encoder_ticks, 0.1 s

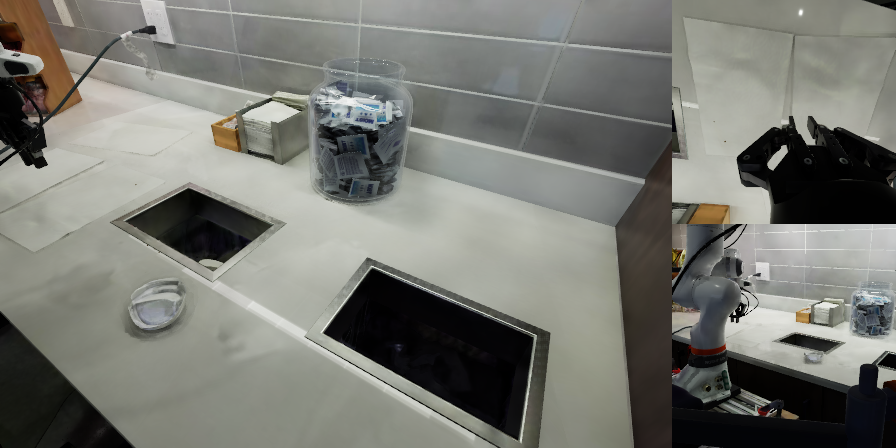R joints 11 7 28 -135 -5 142 27, 394 316 66, -1 0 -100, -24 97 0, 28. Camera 233 -577 399, 66 44 -61, 57 -82 2
2169,2126,2362,507,1987,3658,2358,28

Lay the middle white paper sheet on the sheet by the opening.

2171,2162,2356,503,1943,3693,2376,28
